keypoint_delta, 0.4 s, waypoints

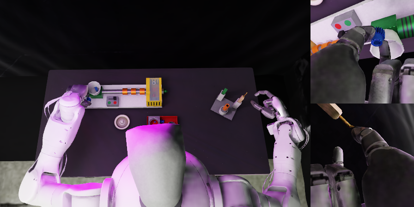R 474 1084 426, -74 45 50, -55 2 -84, 29, tips -50 -74 200, -47 -111 199, -28 -77 98, -6 -78 91, 12 -85 82. L -327 1116 435, 3 100 2, -35 -1 94, 16, tips -44 84 193, -44 109 194, -26 79 99, -6 81 93, 13 86 83. Camera 1262, 0 94 35, 100 0 0

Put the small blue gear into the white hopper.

R500500500502500504497500496t500500500i500500500l500500500 L498518573508500490496500521t500500500m500500500r500500500l500500500
